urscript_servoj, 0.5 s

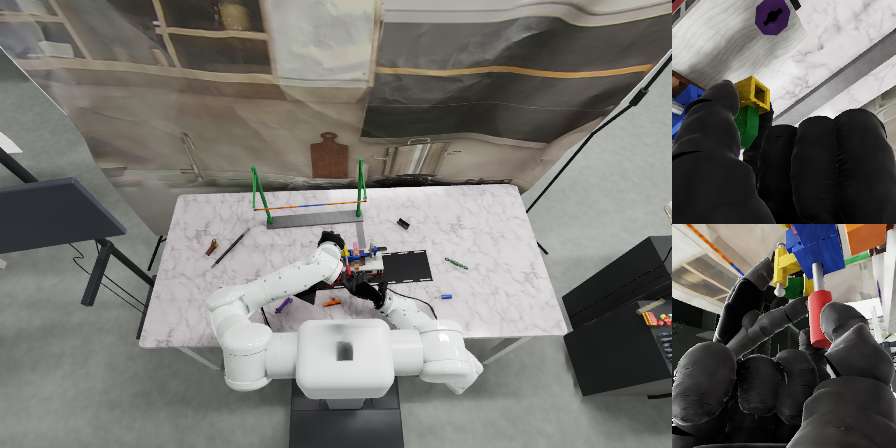R joints -91 -65 53 -74 -122 39 -68, 363 -20 133, 77 57 -30, 8 -54 -84, 14, tips 8 -150 194, -4 -159 184, -12 -132 120, 20 -127 119, 24 -145 107. L joints 47 -60 -21 -111 75 35 -66, 438 24 159, -3 -20 -98, 99 13 -6, 17, tips -8 144 206, -4 163 191, -15 134 118, 3 130 110, 11 131 104. Camera -185 2 1382, 52 1 -85, -2 -100 -2
servoj([-1.5878, -1.1355, 0.9303, -1.2831, -2.1300, 0.6892, -1.1917]) # right
rq_move(218) # right
set_thumb([0.008, -0.150, 0.194]) # right
set_index([-0.004, -0.159, 0.184]) # right
set_middle([-0.012, -0.132, 0.120]) # right
set_ring([0.020, -0.127, 0.119]) # right
set_little([0.024, -0.145, 0.107]) # right
servoj([0.8277, -1.0555, -0.3717, -1.9440, 1.3088, 0.6031, -1.1513]) # left
rq_move(211) # left
set_thumb([-0.008, 0.144, 0.206]) # left
set_index([-0.004, 0.163, 0.191]) # left
set_middle([-0.015, 0.134, 0.118]) # left
set_ring([0.003, 0.130, 0.110]) # left
set_little([0.011, 0.131, 0.104]) # left

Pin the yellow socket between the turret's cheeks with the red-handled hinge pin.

servoj([-1.5670, -1.1608, 0.9335, -1.2617, -2.1277, 0.6816, -1.1701]) # right
rq_move(255) # right
set_index([-0.005, -0.159, 0.184]) # right
servoj([0.8277, -1.0554, -0.3717, -1.9454, 1.3061, 0.6031, -1.1516]) # left
rq_move(255) # left
set_ring([0.003, 0.130, 0.109]) # left
